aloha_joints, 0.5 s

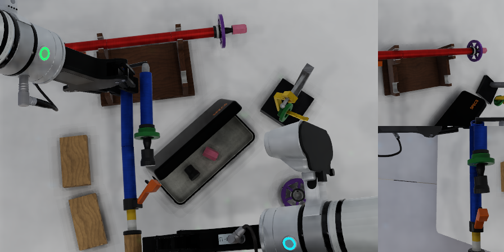R joints 6 103 -115 -123 -108 -63 222, 201 50 227, 11 86 -50, -1 -50 -86, 16. L joints -60 -90 99 60 98 89 157, 400 63 220, 0 -50 -86, -14 -86 50, 15. Camera 152 22 924, 25 -4 -97, -16 -99 0
[-1.047, -1.573, 1.736, 1.050, 1.710, 1.546, 2.733, 0.24, 0.099, 1.790, -2.006, -2.152, -1.893, -1.093, 3.879, 0.25]

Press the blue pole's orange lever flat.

[-1.047, -1.573, 1.737, 1.050, 1.710, 1.546, 2.733, 0.00, 0.271, 1.712, -1.852, -1.967, -1.695, -1.132, 3.812, 0.00]
